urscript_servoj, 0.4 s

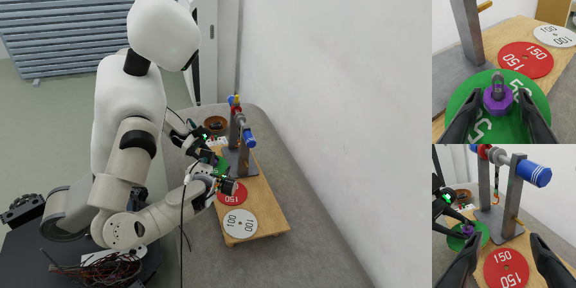R joints 24 -50 -13 -41 41 31 6, 198 -158 244, 61 77 -20, 79 -61 3, 46. L joints -20 25 -57 -3 -20 7 2, 215 -7 113, 61 -73 -32, -77 -64 0, 36. Camera 41 -712 827, 19 73 -66, 97 -25 0
servoj([0.4229, -0.8711, -0.2298, -0.7129, 0.7090, 0.5401, 0.0988]) # right
rq_move(0) # right
servoj([-0.3499, 0.4319, -1.0029, -0.0463, -0.3552, 0.1279, 0.0343]) # left
rq_move(54) # left

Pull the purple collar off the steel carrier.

servoj([-0.3790, 0.4445, -1.0102, -0.0232, -0.3706, 0.0704, 0.0311]) # left
rq_move(78) # left
